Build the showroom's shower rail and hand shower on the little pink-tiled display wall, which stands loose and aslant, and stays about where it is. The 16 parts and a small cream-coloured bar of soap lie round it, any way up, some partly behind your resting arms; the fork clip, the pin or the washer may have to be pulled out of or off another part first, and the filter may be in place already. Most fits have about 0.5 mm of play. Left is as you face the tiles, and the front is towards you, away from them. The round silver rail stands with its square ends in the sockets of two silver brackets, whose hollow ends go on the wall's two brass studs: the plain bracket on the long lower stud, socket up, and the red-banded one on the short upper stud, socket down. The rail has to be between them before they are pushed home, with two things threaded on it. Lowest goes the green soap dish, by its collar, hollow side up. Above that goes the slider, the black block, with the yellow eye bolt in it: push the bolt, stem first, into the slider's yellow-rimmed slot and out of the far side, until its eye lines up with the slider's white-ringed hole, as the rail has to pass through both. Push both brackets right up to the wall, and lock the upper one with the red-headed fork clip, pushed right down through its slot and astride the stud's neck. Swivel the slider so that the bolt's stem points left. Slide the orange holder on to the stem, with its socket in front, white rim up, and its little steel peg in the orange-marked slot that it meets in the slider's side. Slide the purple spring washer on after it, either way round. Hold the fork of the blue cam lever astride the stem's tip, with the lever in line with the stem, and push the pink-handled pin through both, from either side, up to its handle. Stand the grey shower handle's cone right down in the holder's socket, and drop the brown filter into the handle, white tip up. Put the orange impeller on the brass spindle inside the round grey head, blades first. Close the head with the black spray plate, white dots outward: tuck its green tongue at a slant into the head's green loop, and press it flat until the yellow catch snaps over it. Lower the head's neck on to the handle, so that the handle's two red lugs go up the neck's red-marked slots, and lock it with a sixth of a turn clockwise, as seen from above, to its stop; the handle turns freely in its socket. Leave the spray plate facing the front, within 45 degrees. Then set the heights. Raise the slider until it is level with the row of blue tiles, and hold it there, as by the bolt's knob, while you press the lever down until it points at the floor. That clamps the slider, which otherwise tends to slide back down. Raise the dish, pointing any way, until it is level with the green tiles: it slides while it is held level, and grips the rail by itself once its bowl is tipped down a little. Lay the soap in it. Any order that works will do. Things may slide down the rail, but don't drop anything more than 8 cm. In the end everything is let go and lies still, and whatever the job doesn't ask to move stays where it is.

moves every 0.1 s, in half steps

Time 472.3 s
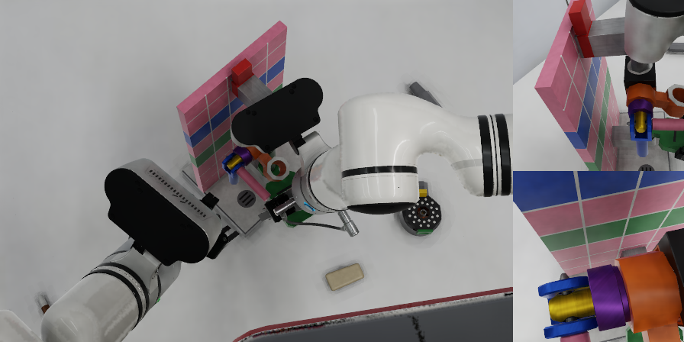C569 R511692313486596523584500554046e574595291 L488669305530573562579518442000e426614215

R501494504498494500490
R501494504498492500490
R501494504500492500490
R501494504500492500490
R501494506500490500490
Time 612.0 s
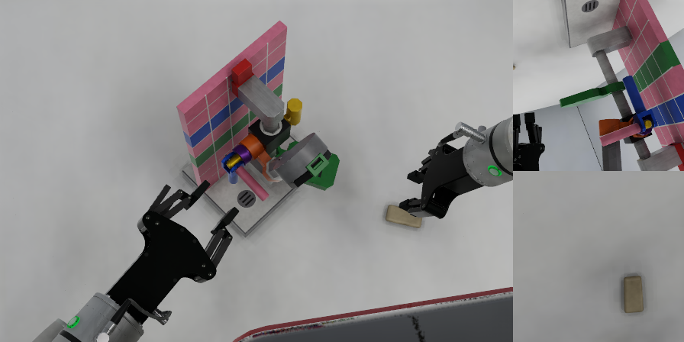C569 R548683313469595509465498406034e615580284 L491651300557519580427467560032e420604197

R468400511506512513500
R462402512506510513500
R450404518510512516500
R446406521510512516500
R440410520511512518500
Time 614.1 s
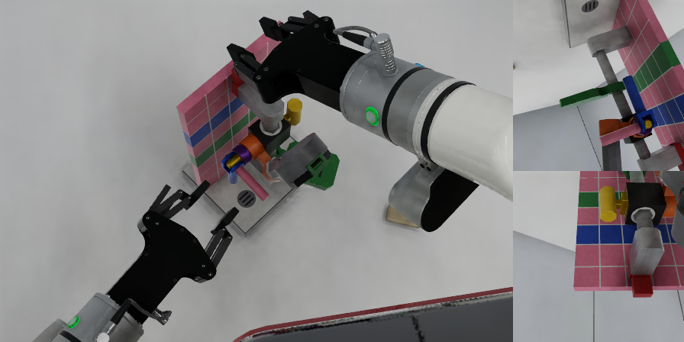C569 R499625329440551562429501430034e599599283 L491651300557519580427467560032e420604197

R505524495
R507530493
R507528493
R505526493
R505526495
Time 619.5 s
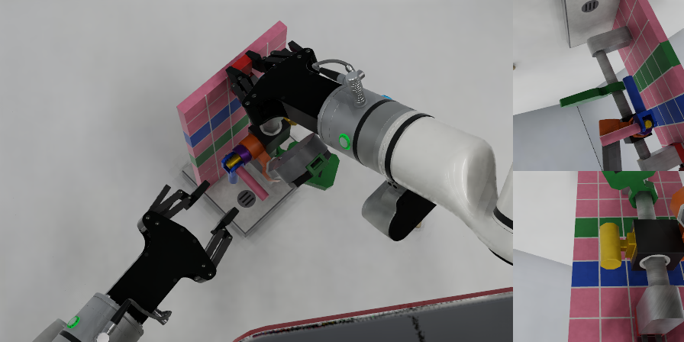C569 R496640332440550562428500430020e598608274 L491651300557519580427467560032e420604197

R500490500
R500492500
R500492500
R500492500
R500490500
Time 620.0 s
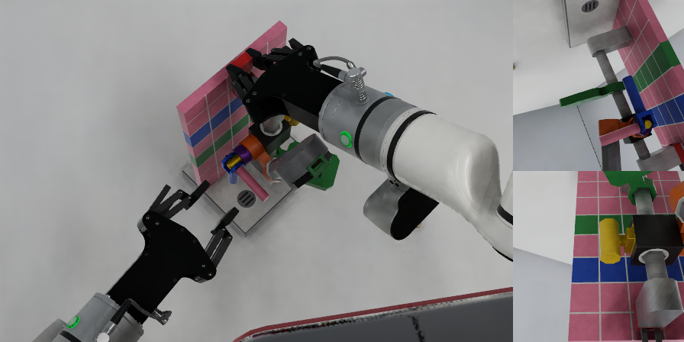C569 R496639332440550562428500430020e598608275 L491651300557519580427467560032e420604197

R500490502
R498490502
R498490502
R500490500
R500490500
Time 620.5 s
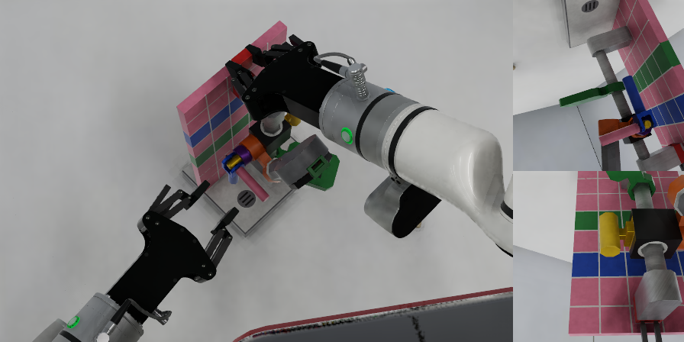C569 R496637332440550562428500430020e598607275 L491651300557519580427467560032e420604197

R500490500
R498490500
R500492502
R500492502
R500494500
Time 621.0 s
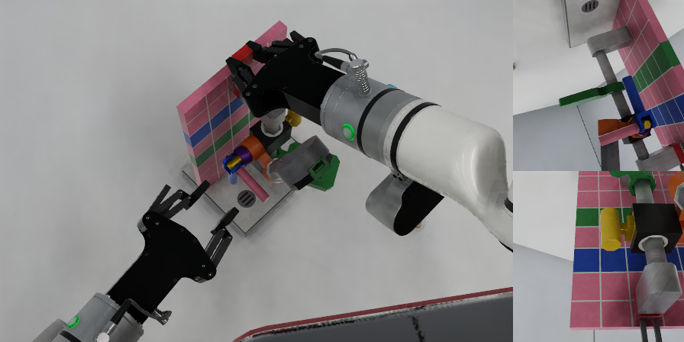C569 R496636332440550562428500430020e598606276 L491651300557519580427467560032e420604197

R498496500
hold
hold
R504484501500498498490
R510472502
R518474499499498494490
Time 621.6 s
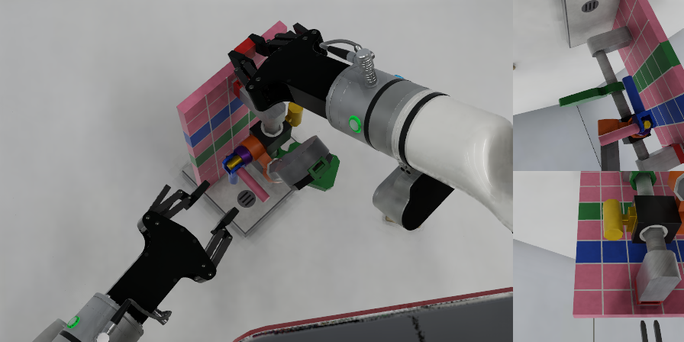C569 R498633332440551561429501430020e599604278 L491651300557519580427467560032e420604197

R525486494495496491490
R527488494495496491490
R529488497497496491490
R517494497499498494490
R517500495499496492490e508490503
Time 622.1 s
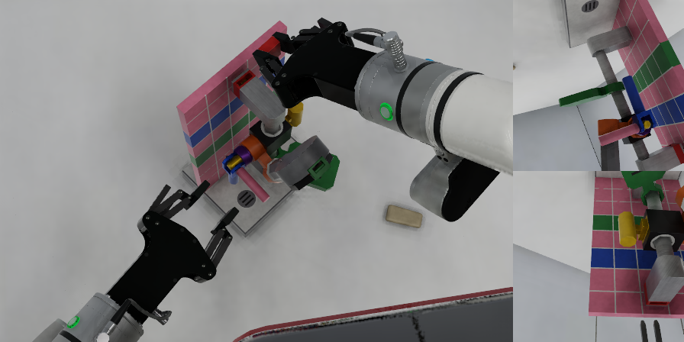C569 R503631330442557558432504427020e602597283 L491651300557519580427467560032e420604197

R520502487496494489490
R527504486494496489490
R527502486496494487490
R527502486496494487490
R525506486496494487490
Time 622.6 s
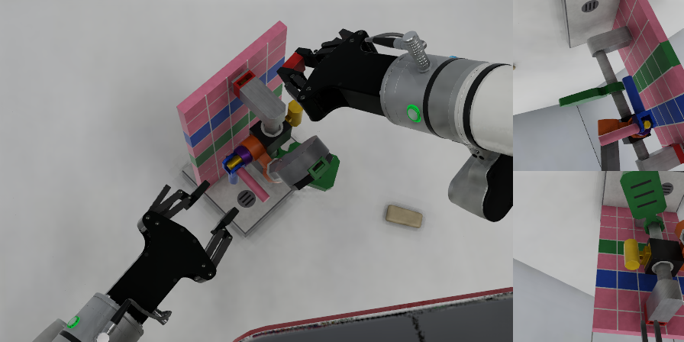C569 R509632326446566552436507424019e605591285 L491651300557519580427467560032e420604197

R523510486494492487490
R523510486494492487490
R524510488494494487490
R523512486494494487490
R520512487496494487490e501488504
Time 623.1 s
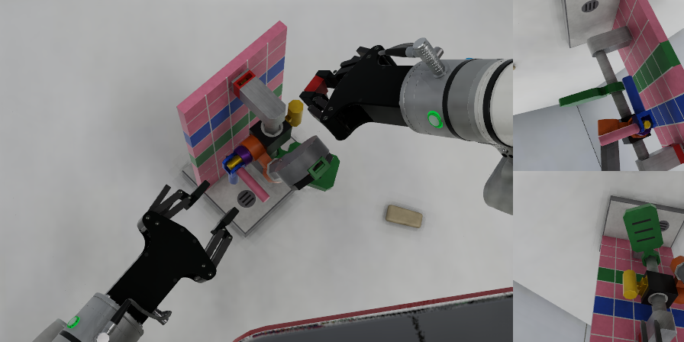C569 R515635322451575544442510419019e607585287 L491651300557519580427467560032e420604197

R520514487496494487490e501490504
R521516485494494487490
R521516485494492487490
R521516485494492487490
R518518487494494487490
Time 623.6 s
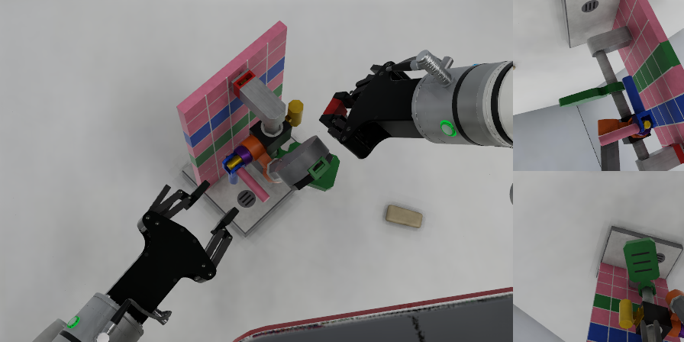C569 R520639318457582537449512415019e607582289 L491651300557519580427467560032e420604197

R518518487494494487490
R519518485494492487490
R519520485494492487490
R516520487496492487490
R516520487496492489490
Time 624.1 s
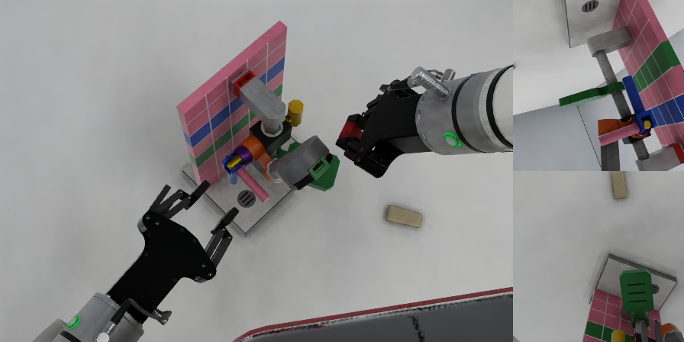C569 R524644314464588530457513411019e606579291 L491651300557519580427467560032e420604197

R516520487494492489490
R516520487494494487490
R514520486496492487490e487506506
R513522484496490487490e487508504
R508514489495496493490
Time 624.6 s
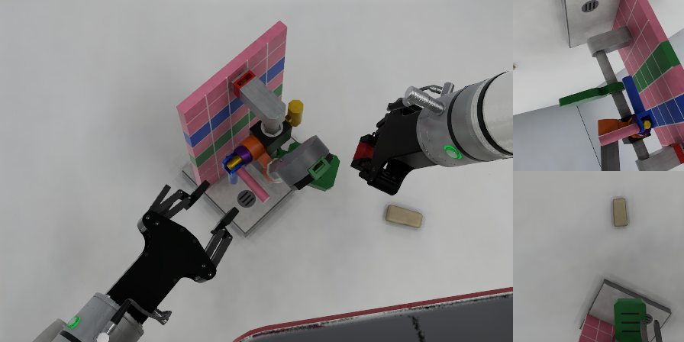C569 R528649311472593525465514407019e604579292 L491651300557519580427467560032e420604197

R508514489495496493490
R510520488495492491490
R511524484496490489490
R511524486496492489490
R511522486494492489490
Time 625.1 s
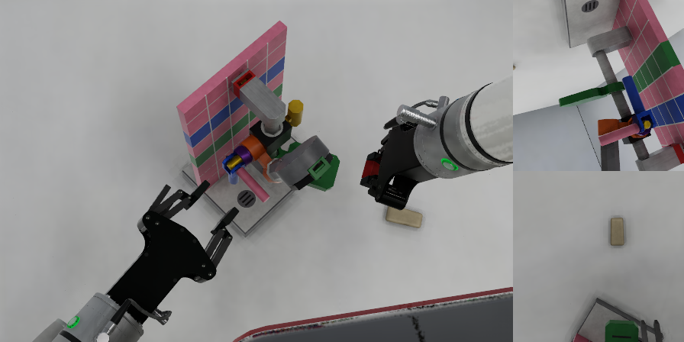C569 R531654308478596519472513405019e601579293 L491651300557519580427467560032e420604197

R508516489495494493490
R508516491497494493490
R510522488497492491490
R511526486496490489490
R508526487496490489490
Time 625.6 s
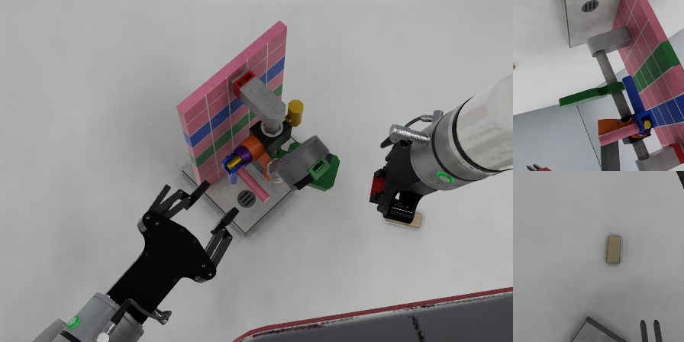C569 R534659305485598515480512403019e599580294 L491651300557519580427467560032e420604197

R508524487496490489490
R506518489497492491490
R506518491497494491490
R508524489497492491490
R508526489495490491490e486518498
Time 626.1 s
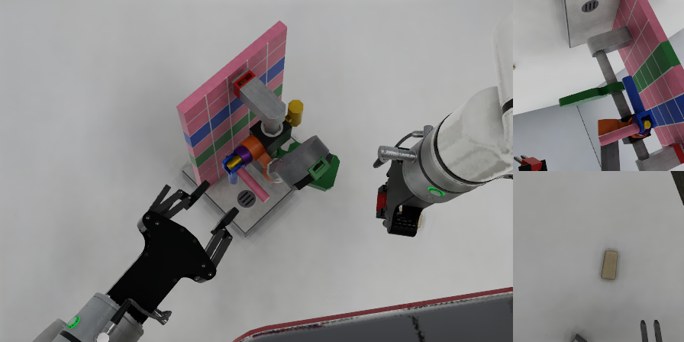C569 R536665302492599512489511401019e595581295 L491651300557519580427467560032e420604197

R508526489495490491490
R508528487497492491490
R508522489497492491490
R506522491497492491490
R506524491497490491490
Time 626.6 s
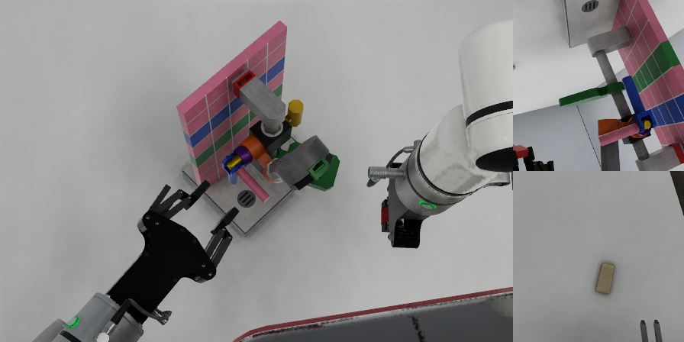C569 R539671300499600509497509400019e591584295 L491651300557519580427467560032e420604197

R506528489497488491490
R506528491497490491490
R506528491497490491490
R503522492499492492490
R501522494499492492490
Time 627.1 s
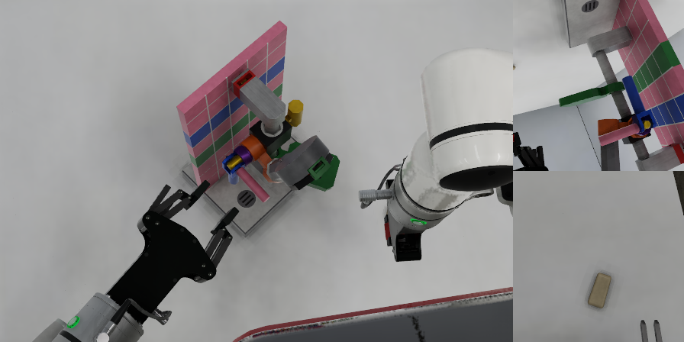C569 R541678298507600507507507400019e587587294 L491651300557519580427467560032e420604197

R503526492497490491490
R503528492497488491490
R503528492499488492490
R501528492499490492490
R501524494499492494490
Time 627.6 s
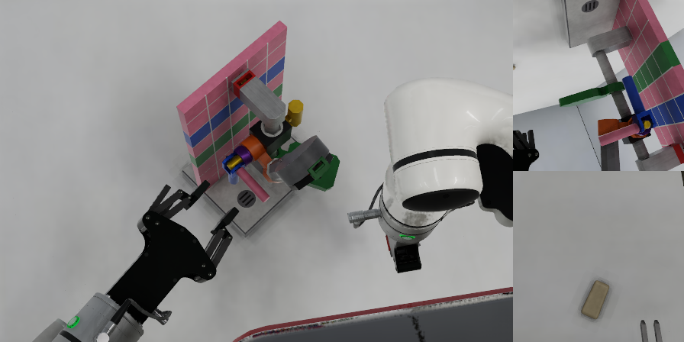C569 R542684297514599507516505401019e581590294 L491651300557519580427467560032e420604197

R499524496499490494490
R503526496499490492490
R501528494500488490490e474524487
R501530494500488490490e474524487
R502530490499490492490
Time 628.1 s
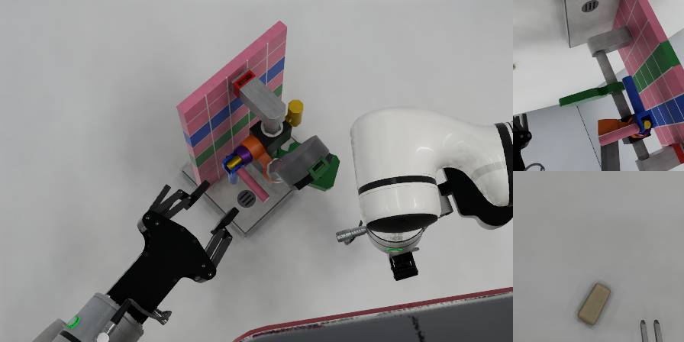C569 R544691296521597509526503403019e576594292 L491651300557519580427467560032e420604197

R501522494499492494490
R499522496501492494490
R498526498501490492490
R499526496499488492490
R496524497501490492490
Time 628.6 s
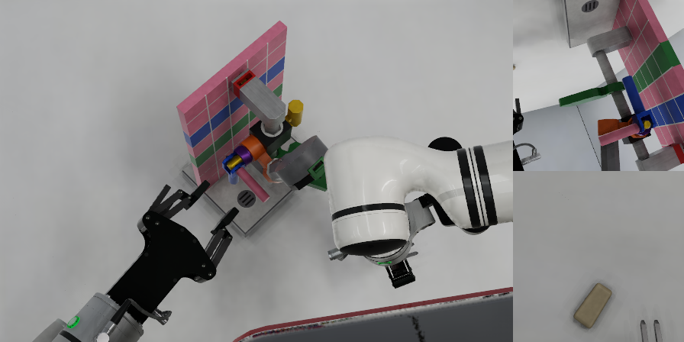C569 R545697296527596511534501406019e570597290 L491651300557519580427467560032e420604197

R498522498501492492490
R497520495501492494490
R498514498501494496490
R498512498
R498514500500496498490
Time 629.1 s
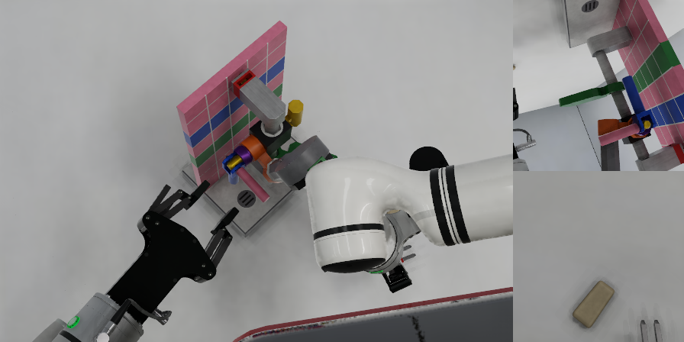C569 R545701296531594513539500408019e566599287 L491651300557519580427467560032e420604197

R498516500e494516485
R496514497e496516485
R501512494500500498490
R501510496
R498510498500498498490
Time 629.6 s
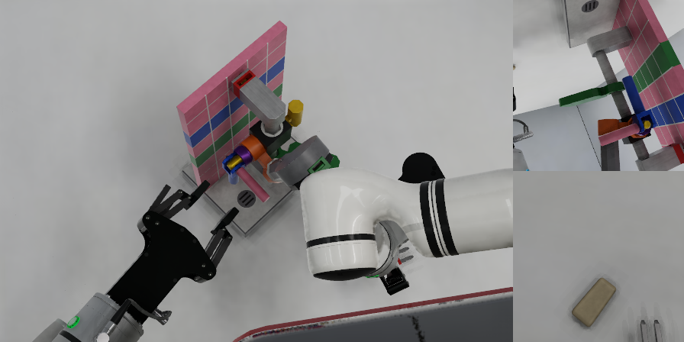C569 R545704295532594514540500408019e564602285 L491651300557519580427467560032e420604197

R498508500
R498508498
R498508500
R500508498
R498508498
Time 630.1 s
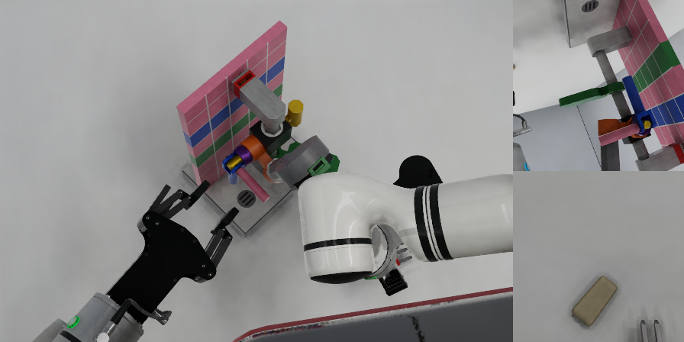C569 R545705296532594514540500408019e563602284 L491651300557519580427467560032e420604197

R500508498
R498508498
R500508498
R498508498
R500506498
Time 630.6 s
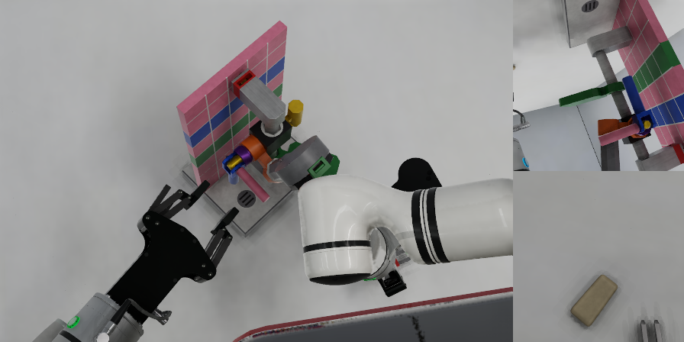C569 R545707295532594514540500408019e563603283 L491651300557519580427467560032e420604197

R498508498
R498508498e502512490
R498506498e504510490
R501502496
hold
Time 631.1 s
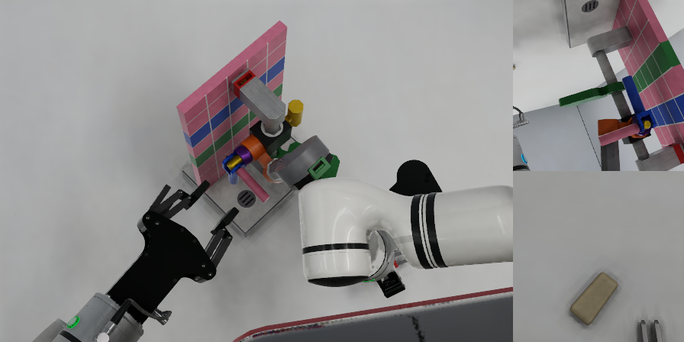C569 R544708295532594514540500409019e563604282 L491651300557519580427467560032e420604197

hold
hold
R500500500498500500514
R500500500498500500512
R500500500500500500510
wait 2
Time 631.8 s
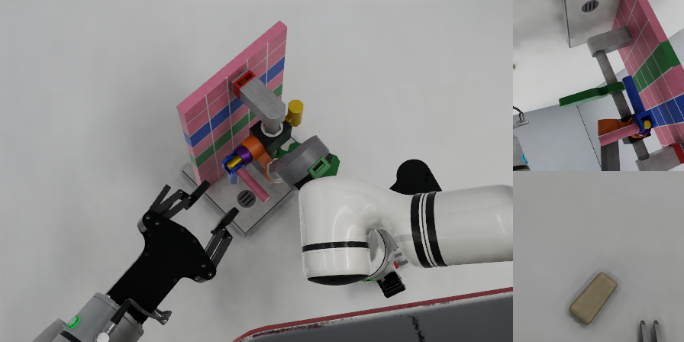C569 R544708295532594514541500409030e563604282 L491651300557519580427467560032e420604197

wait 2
R492482497
R487462494
R482452497503502507500
R483450503504506511500
R482448511507510521500
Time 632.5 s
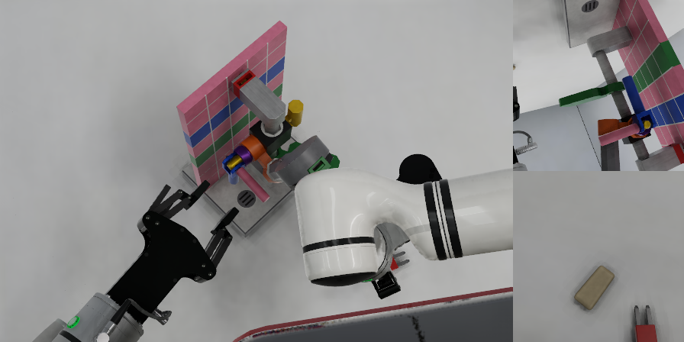C569 R540698294526595515538504408030e567601286 L491651300557519580427467560032e420604197

R481448515509516530500
R484452522509518532500
R484454524507518534500
R481458527505518533500
R483460530505518533500
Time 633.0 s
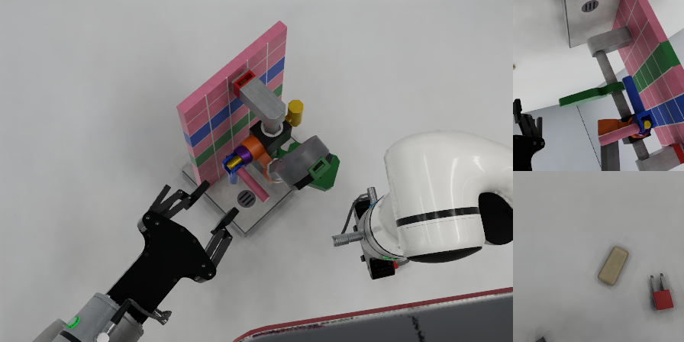C569 R533687298500598518520518404030e585598288 L491651300557519580427467560032e420604197

R483462532502518535500
R484464532500518535500
R484466536500520535500
R482468534498518534500e565506466
R482468534496518534500
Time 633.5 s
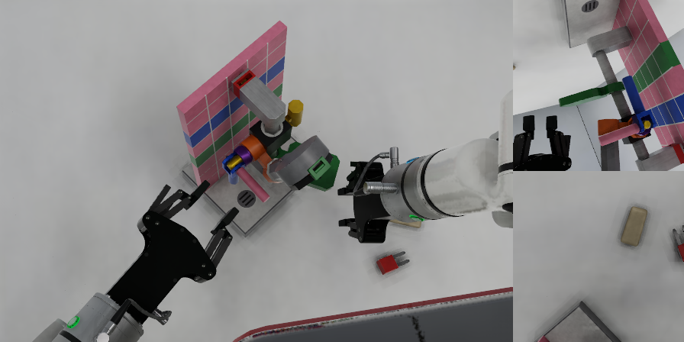C569 R526677307472594520499521402030e602597283 L491651300557519580427467560032e420604197

R484470534496518534500
R482470534494518534500
R482470535492518535500
R482470535492516535500
R486470536490516535500
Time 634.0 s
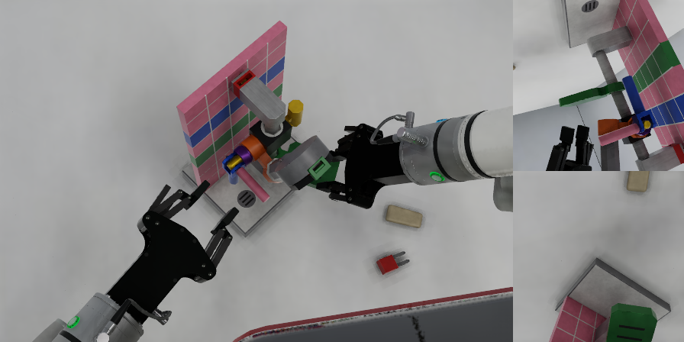C569 R520669315446582520481511403030e612597276 L491651300557519580427467560032e420604197

R484466532488516535500
R482464534488516535500e515512474
R491480519493510519500e505512481
R499496504495506505500
hold
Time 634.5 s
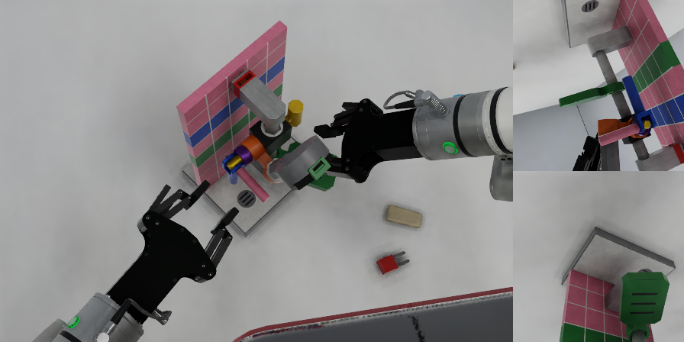C569 R517664320434572520472501404030e615598272 L491651300557519580427467560032e420604197

hold
hold
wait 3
R506512499500500500528
R513522496500500500528
R515528494500502500518
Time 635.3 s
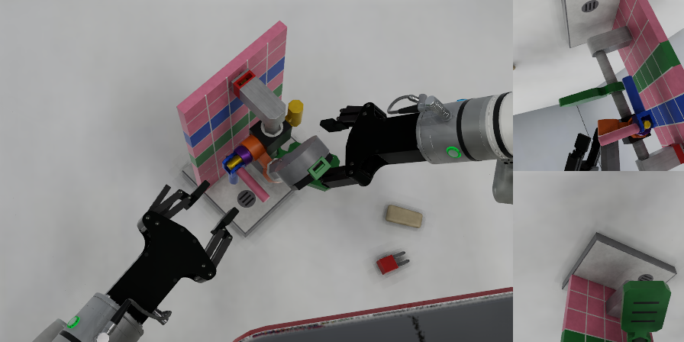C569 R519666319434572521472501404056e616599270 L491651300557519580427467560032e420604197

R515526494
R515524496
R513526496
R511526496
R509524495
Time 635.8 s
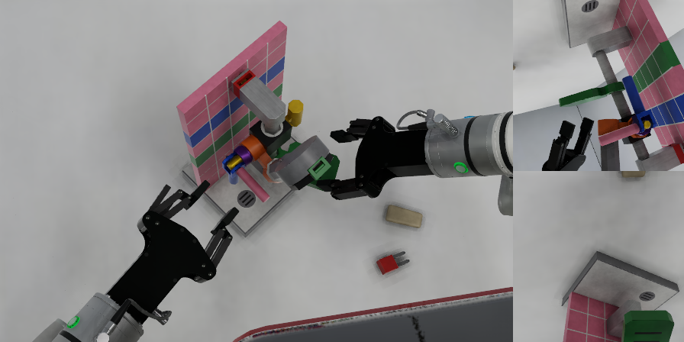C569 R522672318434572521472502404057e616600267 L491651300557519580427467560032e420604197

R507520497
R502520498
R498520500
R496518499
R496516499
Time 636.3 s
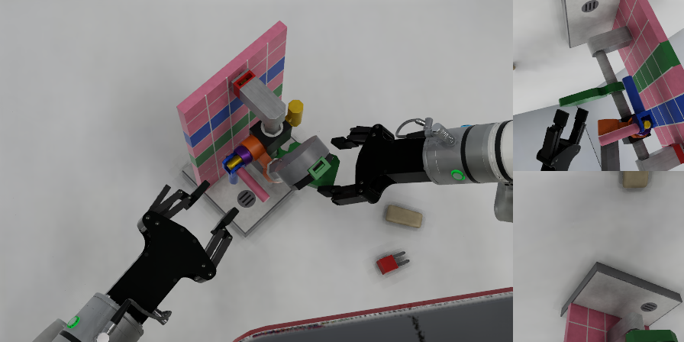C569 R523677318434572521471502404057e615602266 L491651300557519580427467560032e420604197

R496512499
R494510501
R491508503
R491508503
R491508503
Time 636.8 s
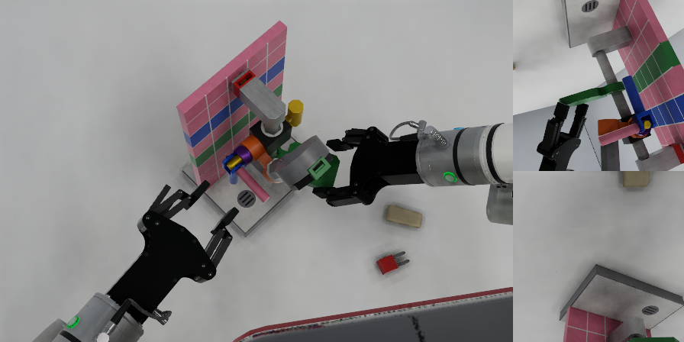C569 R522679319434572521471501404057e614604266 L491651300557519580427467560032e420604197

R494508501
R494506501
R494504501
R493504503
R493504503
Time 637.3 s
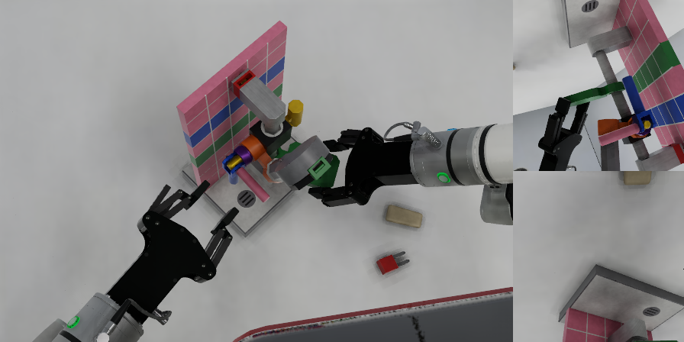C569 R520680319434572521471501404057e612604267 L491651300557519580427467560032e420604197

R494506501
R494506501
R496506501
R494504501
R494504501
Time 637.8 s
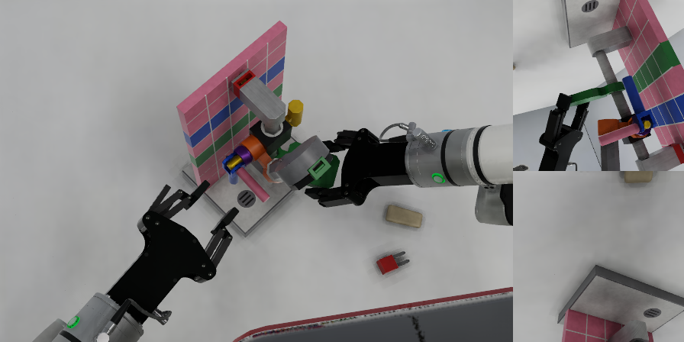C569 R519681319434572521471501404057e611605267 L491651300557519580427467560032e420604197

R494506501
R496506501e490510496
R494504501
R496504499
R500502500
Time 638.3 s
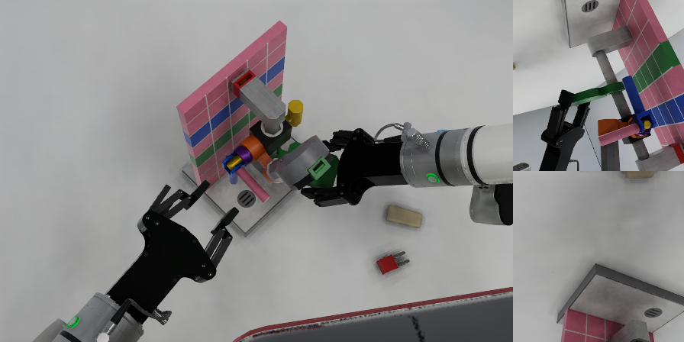C569 R518682319434572521471501404057e610606267 L491651300557519580427467560032e420604197

hold
hold
R500502500500500500460
R500500500500500500460
R500500500500500500460
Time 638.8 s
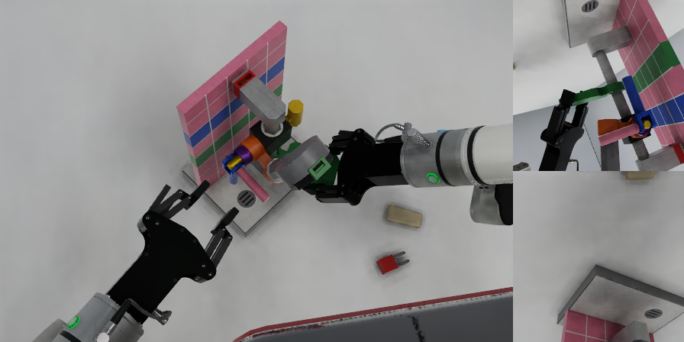C569 R518682319434572521471501404046e610606267 L491651300557519580427467560032e420604197

R500500500500500500460
R500500500500500500460
hold
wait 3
R500498500499500496490
R500496500497500491490
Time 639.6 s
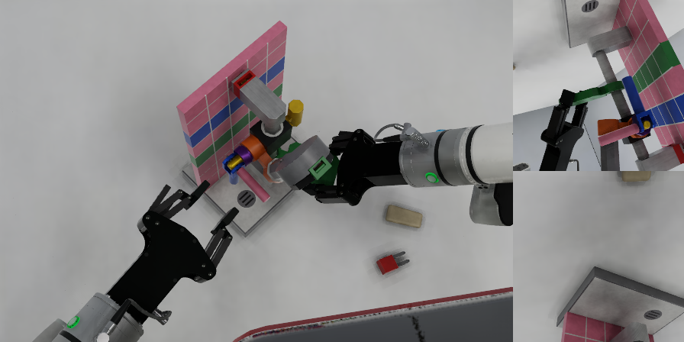C569 R519682319435574520470501404046e610606267 L491651300557519580427467560032e420604197

R500492500500498490490
R502492500498500489490
R502494500498500488490
R502494502500498488490
R498496500499502492490
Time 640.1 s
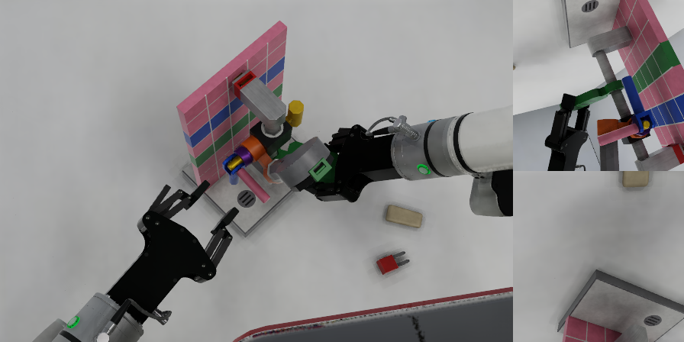C569 R519681319442580519471502404046e608604272 L491651300557519580427467560033e420604197

R498498498499508496490
R497500493499510496490
R497502493499510496490
R497502495500508498490
R497502495500510500490
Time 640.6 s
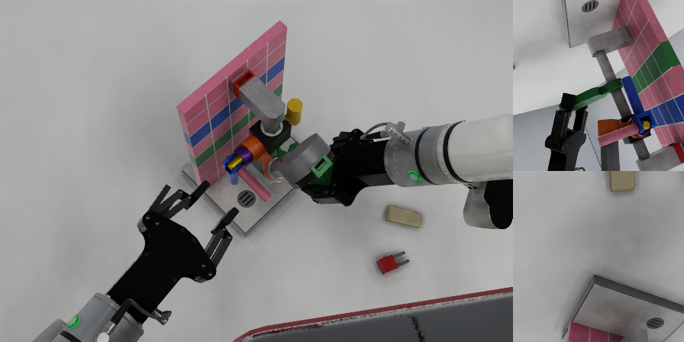C569 R519681318446581523463502407046e607606270 L491651300557519580427467560033e420604197

R497504493500510502490
R497504495500510500490
R497502495500510500490
R497500495500508500490
R497502495500510502490
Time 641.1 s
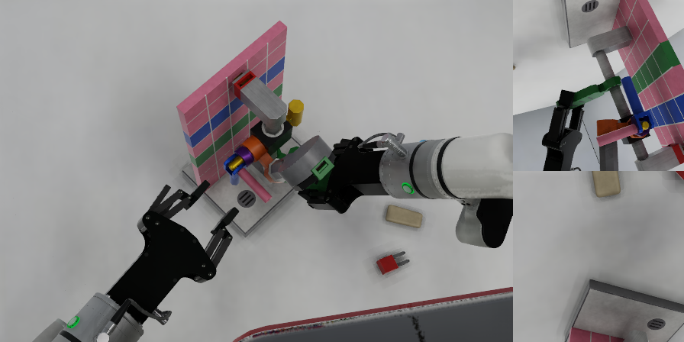C569 R518682317448581527456502410046e606609266 L491651300557519580427467560033e420604197

R497502495500510502490
R497502495500510500490
R496502497500510500490
R495502495500510500490
R497502495500510500490
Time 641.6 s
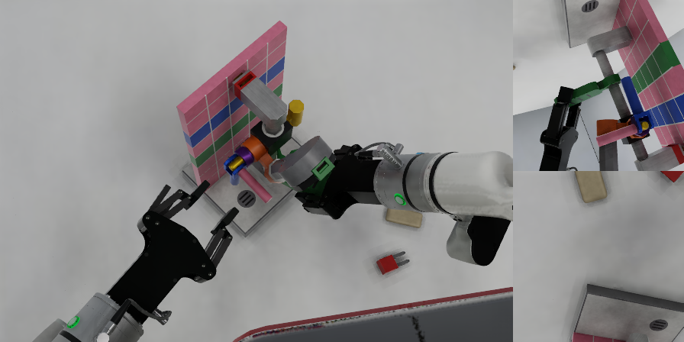C569 R518683316451581531449502414046e604613262 L491651300557519580427467560033e420604197

R495502495500510502490
R496502497500510502490
R496502497500510500490
R495502495500512500490e482518477
R495502495500512502490
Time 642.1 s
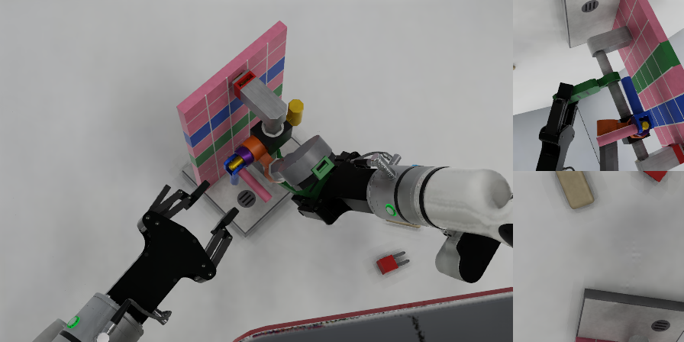C569 R517684315453581535442502418046e601616258 L491651300557519580427467560033e420604197

R495500495498510502490
R496500497500510500490
R496500497500510500490
R494502497500510502490
R494502497500510502490
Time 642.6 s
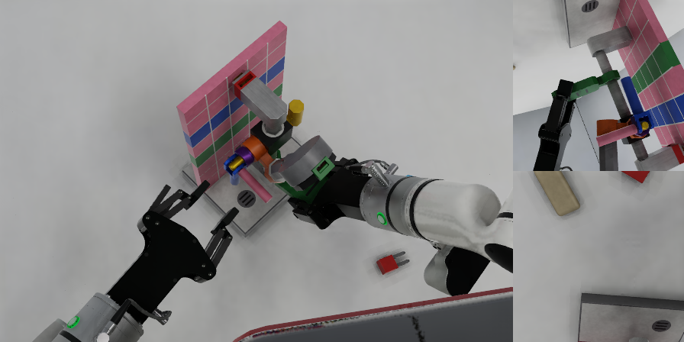C569 R516684314456581538436502423046e598619254 L491651300557519580427467560033e420604197

R494502497500512500490
R494500497500510500490
R494500497500510502490e498500502
R496500497500510502490e499500504
R498500500502508500490
